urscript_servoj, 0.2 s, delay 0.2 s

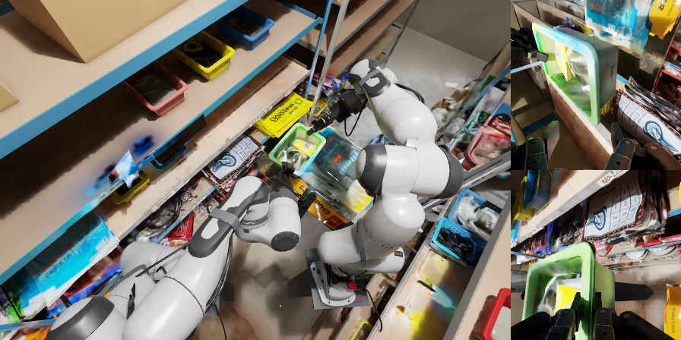R joints -11 9 -4 -113 43 90 -66, 499 -243 334, -20 75 -63, 52 -46 -72, 17. L joints -16 -43 -50 -154 36 153 25, 298 -90 386, 83 -10 -54, -45 45 -77, 61. Camera -118 21 1198, 46 -2 -89, -6 -100 -1
servoj([-0.1939, 0.1499, -0.0621, -1.9706, 0.7496, 1.5633, -1.1475]) # right
rq_move(205) # right
servoj([-0.2756, -0.7501, -0.8659, -2.6879, 0.6240, 2.6662, 0.4355]) # left
rq_move(79) # left

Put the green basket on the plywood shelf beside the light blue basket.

servoj([-0.1919, 0.1428, -0.0573, -1.9881, 0.8022, 1.6004, -1.1026]) # right
rq_move(255) # right
servoj([-0.2755, -0.7501, -0.8659, -2.6879, 0.6240, 2.6662, 0.4339]) # left
rq_move(81) # left
